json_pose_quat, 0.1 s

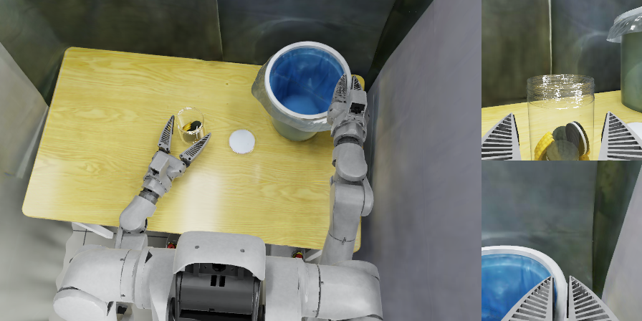R 570 -285 249, 92 -9 -37, -10 -100 0, 18. L 472 160 64, 93 -37 -8, -37 -93 0, 118. Camera -23 -31 1293, 31 2 -95, 8 -100 0
{"right": {"position": [0.570, -0.285, 0.249], "rotation": [0.028, 0.827, -0.041, 0.561], "gripper": 0.018}, "left": {"position": [0.472, 0.160, 0.064], "rotation": [0.128, 0.720, -0.140, 0.668], "gripper": 0.118}}

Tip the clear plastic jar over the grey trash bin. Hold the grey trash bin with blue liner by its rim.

{"right": {"gripper": 0.013}, "left": {"position": [0.477, 0.158, 0.060], "rotation": [0.128, 0.720, -0.140, 0.667], "gripper": 0.119}}
